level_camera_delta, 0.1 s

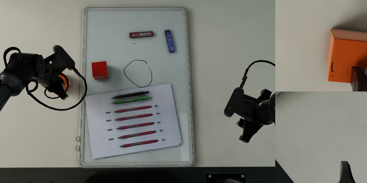R 332 740 67, 1 100 0, 49 -1 87, 39. L -261 798 187, 0 100 2, 66 1 -75, 16. Camera 865, 1 98 20, 100 -1 0

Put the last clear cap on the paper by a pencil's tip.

R500500500500500500501 L498508496499501500501
